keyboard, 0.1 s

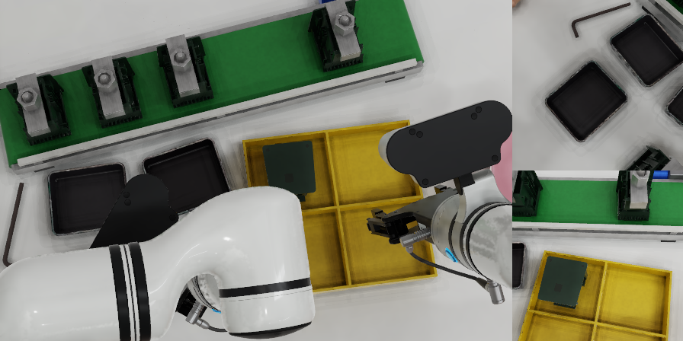R 155 813 164, -11 94 31, 94 0 35, 61. L -55 830 98, -18 98 10, 48 -1 88, 19. Camera 950, 0 97 24, 100 0 0

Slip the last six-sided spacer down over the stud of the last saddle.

L> d4 r1 e1 x19
